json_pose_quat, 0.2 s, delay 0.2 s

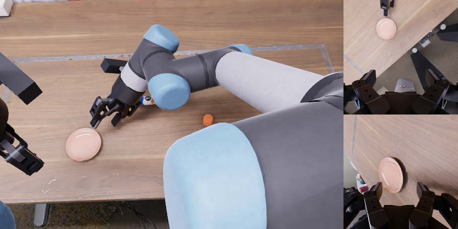R 492 172 60, -33 58 -74, 37 -64 -67, 61. L 328 251 313, 1 2 -100, -68 -74 -2, 85. Camera 155 5 752, 45 -2 -89, -5 -100 -1
{"right": {"position": [0.492, 0.172, 0.060], "rotation": [0.348, -0.901, -0.242, 0.091], "gripper": 0.061}, "left": {"position": [0.328, 0.251, 0.313], "rotation": [0.010, -0.932, 0.363, -0.003], "gripper": 0.085}}

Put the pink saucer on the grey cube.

{"right": {"position": [0.486, 0.182, 0.042], "rotation": [0.349, -0.901, -0.241, 0.093], "gripper": 0.020}}
